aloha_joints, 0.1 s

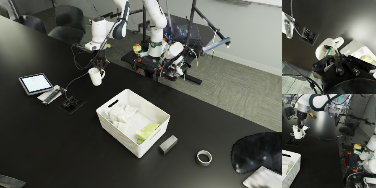R joints -39 27 42 -106 -22 138 -23, 689 -1 290, 22 5 -97, -56 82 -8, 6. Camera 1337 848 1061, -57 -44 -69, -61 79 0
[-0.687, 0.467, 0.740, -1.851, -0.376, 2.406, -0.410, 0.07]

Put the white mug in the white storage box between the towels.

[-0.555, 0.445, 0.728, -1.811, -0.402, 2.337, -0.257, 0.00]
